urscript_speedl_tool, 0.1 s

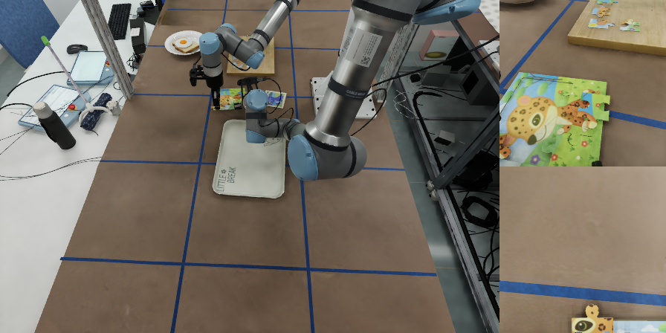R -158 959 1048, 0 100 0, -6 0 100, 52. L -29 965 1041, -16 72 68, 98 1 22, 0. Camera 984, -1 81 59, 100 1 0

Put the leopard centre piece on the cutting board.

speedl(in_tool([0.002, -0.004, 0.002, 0.00, 0.00, 0.00]), a=5) # right
rq_move(103) # right
speedl(in_tool([0.000, 0.000, 0.000, 0.00, 0.00, 0.00]), a=5) # left
rq_move(255) # left
